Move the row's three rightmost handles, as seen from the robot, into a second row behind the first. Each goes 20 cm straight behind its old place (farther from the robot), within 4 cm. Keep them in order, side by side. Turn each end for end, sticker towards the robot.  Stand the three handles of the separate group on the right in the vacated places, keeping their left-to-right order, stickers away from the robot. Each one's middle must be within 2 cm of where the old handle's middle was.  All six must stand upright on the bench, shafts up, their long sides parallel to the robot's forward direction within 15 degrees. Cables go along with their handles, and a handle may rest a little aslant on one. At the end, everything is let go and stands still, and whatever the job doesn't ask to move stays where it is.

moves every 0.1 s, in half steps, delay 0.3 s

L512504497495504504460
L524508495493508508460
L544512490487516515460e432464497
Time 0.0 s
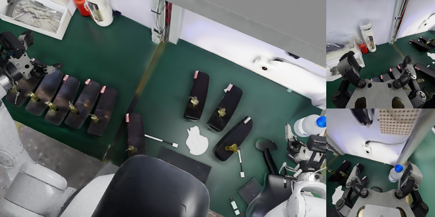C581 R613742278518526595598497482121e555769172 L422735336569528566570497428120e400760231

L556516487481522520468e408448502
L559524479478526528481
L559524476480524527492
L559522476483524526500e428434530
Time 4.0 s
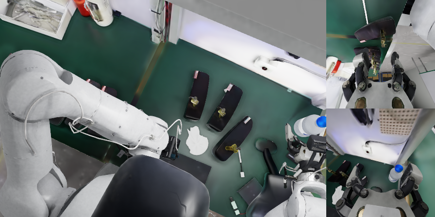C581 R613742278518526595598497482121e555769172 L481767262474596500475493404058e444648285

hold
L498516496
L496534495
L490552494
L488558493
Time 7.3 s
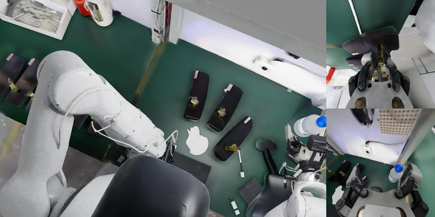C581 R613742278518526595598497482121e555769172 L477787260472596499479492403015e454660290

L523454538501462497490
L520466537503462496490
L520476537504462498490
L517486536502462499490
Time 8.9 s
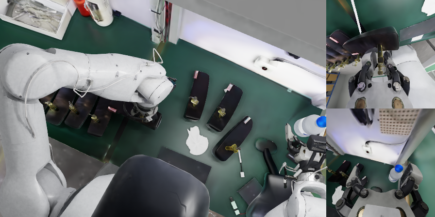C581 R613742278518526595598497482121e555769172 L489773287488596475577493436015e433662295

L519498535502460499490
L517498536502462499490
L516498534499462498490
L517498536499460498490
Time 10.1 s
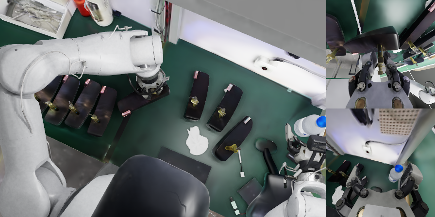C581 R613742278518526595598497482121e555769172 L498773310512596476598493521015e429667298

L514500542502462499490
L514514538500462500490e531492494
L513528536501462502490e542494495
L507536534504470503490
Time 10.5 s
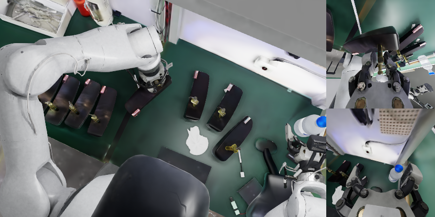C581 R613742278518526595598497482121e555769172 L501773317519596480587493548015e433666297

L506538526503480501490
L505536515500484500490
L505526511500488500490
L505520511500492500490e523504498
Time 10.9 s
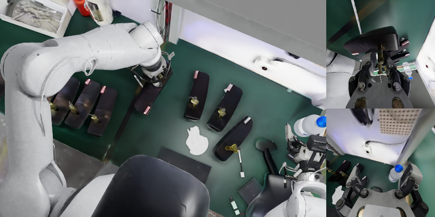C581 R613742278518526595598497482121e555769172 L502780323522596486574493566015e438667297

L506516508502492499490e522500496
L502512510502494499490
L503510507500496500490
L504512505500494500490
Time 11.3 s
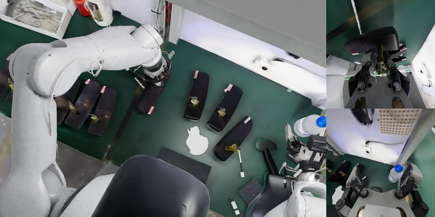C581 R613742278518526595598497482121e555769172 L503784325523596487570493572015e440669298

L504512505
L503512507500496500490
L503506505
L504500503e509496496
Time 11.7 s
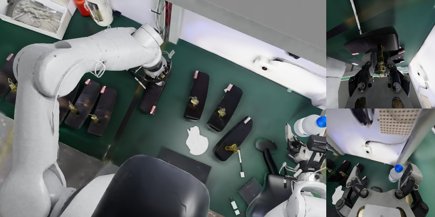C581 R613742278518526595598497482121e555769172 L503787326524596488567493574015e442670298

L504498503e507494497
L504496503
L504496503
L504496503
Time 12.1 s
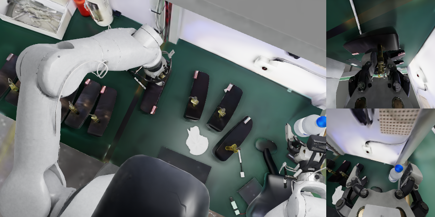C581 R613742278518526595598497482121e555769172 L503788326524596488566493575015e443671298

L504498503
hold
hold
hold
hold
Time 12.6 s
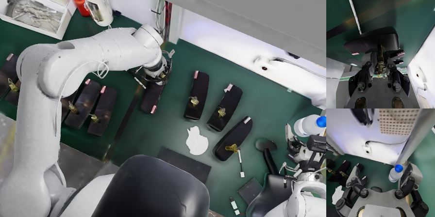C581 R613742278518526595598497482121e555769172 L503788327524596489565493575015e443671298

hold
L500500500500500500540
L500500500500500500540
L500500500500500500535
L499500498500500500516
hold
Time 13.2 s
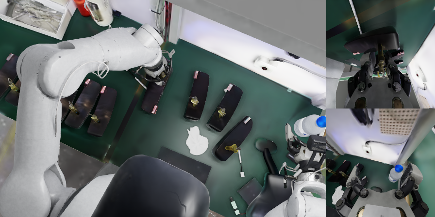C581 R613742278518526595598497482121e555769172 L504788327524596488565493575041e444671298

hold
hold
hold
L497482499504500503500
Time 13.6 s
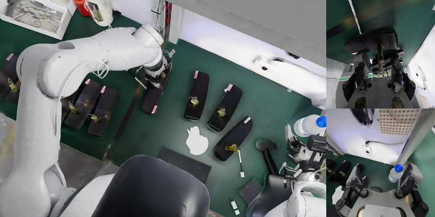C581 R613742278518526595598497482121e555769172 L504788327524596488566493575057e443669297

L497462499504500505500
L494426496509502509500
L490402494513506514500
L486418489513522509500
L478448486510534506500
L471474481503536505500
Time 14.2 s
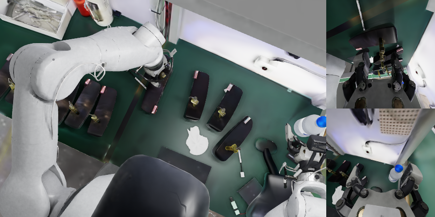C581 R613742278518526595598497482121e555769172 L502777326519598493566493575057e442663295

L475484481501536502500
L475494481500536500500e491484491
L475498481500536500500e500482487
L469502486502536504500
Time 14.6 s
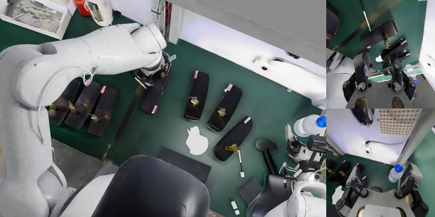C581 R613742278518526595598497482121e555769172 L497767323512599495585492553057e439654290

L470504483501536502500
L473502484500536500500
L472502482501536502500e498486490
L473502484501536502500e499486489
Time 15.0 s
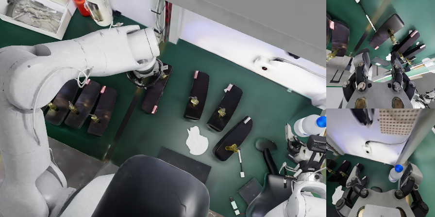C581 R613742278518526595598497482121e555769172 L493767320510599493595492530057e437652289

L470502483501538502500
L473502484500536500500
L473502484501536502500
L473502484501536502500
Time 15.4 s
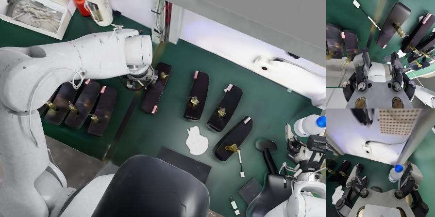C581 R613742278518526595598497482121e555769172 L488768316507599491600493499057e435650287

L472502482500536500500
L472504482500536500500
L470502483501536502500
L470502483501536502500
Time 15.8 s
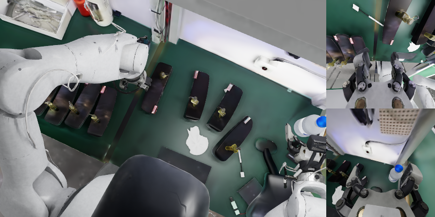C581 R613742278518526595598497482121e555769172 L483768313504599490595493471057e433648286

L473502484500536500500e477496498
L472502482500536500500e475498499
L475502481499536498500
L474502482500536500500
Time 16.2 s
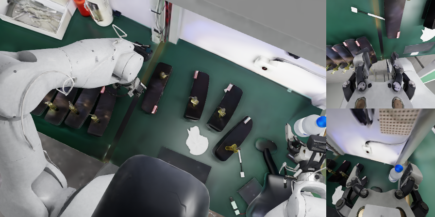C581 R613742278518526595598497482121e555769172 L477769309501600491584494446057e431646284

L470502483502536499500
L473502484502536499500
L473502484500536500500
L473502484500536500500
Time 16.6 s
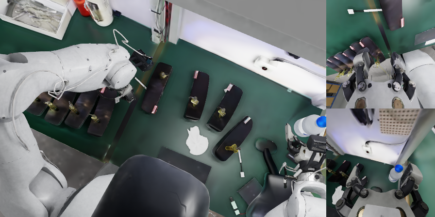C581 R613742278518526595598497482121e555769172 L472769305499600492565494424057e427645283

L473502484502536499500
L472502482502536499500e471498496
L472502482499536498500e470500497
L474504482497536499500
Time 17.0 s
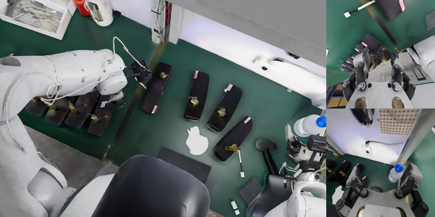C581 R613742278518526595598497482121e555769172 L467770302497600493541495409057e424643281

L474504483500536500500
L474502483501536497500
L474502482499536498500e465502492
L472502482500536500500
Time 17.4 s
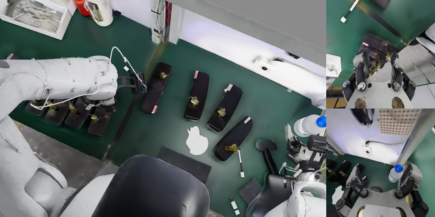C581 R613742278518526595598497482121e555769172 L461770298496600494514495401057e419643280

L474502482499536498500
L474502482499536498500
L474502483499536498500
L474502482499536498500
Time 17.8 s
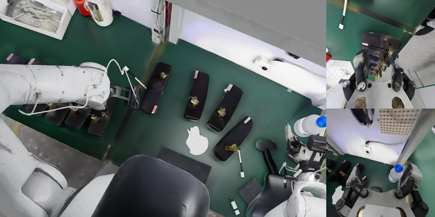C581 R613742278518526595598497482121e555769172 L456771295495600496489495401057e415643278

L474502483499534498500
L485502487499520498500e468512498
L489502490499516498500e468512498
L487502491499520498500
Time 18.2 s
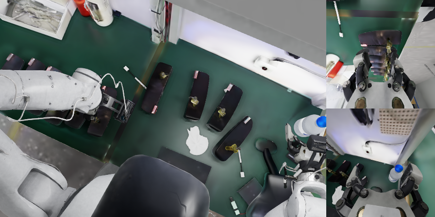C581 R613742278518526595598497482121e555769172 L449771291495600497459496409057e408643276

L486502489497518499500
L489502492500514500500
L492502493500514500500
L489500492499516498500
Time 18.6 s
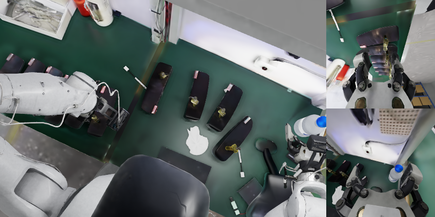C581 R613742278518526595598497482121e555769172 L446771289496600497447495415057e402645275

L488500493499516498500
L492500493500510500500
L497502495
Le489508501
